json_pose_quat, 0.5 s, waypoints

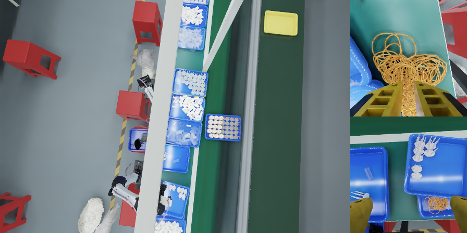R 277 -447 305, 49 -1 -87, -2 -100 0, 94. L 167 150 57, 0 -1 -100, -94 34 0, 14. Camera 303 -4 1453, -1 11 -99, 99 12 0
{"right": {"position": [0.277, -0.447, 0.305], "rotation": [0.001, 0.968, -0.009, 0.251], "gripper": 0.094}, "left": {"position": [0.167, 0.150, 0.057], "rotation": [0.002, 0.575, -0.818, 0.004], "gripper": 0.014}}

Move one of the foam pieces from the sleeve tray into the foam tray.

{"right": {"position": [0.277, -0.447, 0.306]}, "left": {"position": [0.290, 0.090, 0.059], "rotation": [0.085, 0.536, -0.838, 0.053], "gripper": 0.035}}
